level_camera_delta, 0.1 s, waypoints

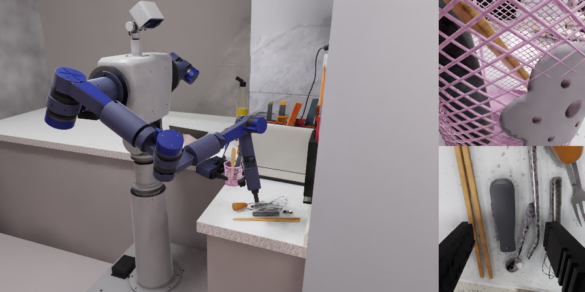R 134 590 1085, 20 98 1, 2 -2 100, 41. L 53 633 1356, 76 8 -64, -64 -1 -77, 81. Camera 670, 0 34 94, 100 0 0

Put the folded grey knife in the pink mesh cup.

R504513498500499500499 L499500501501501500493
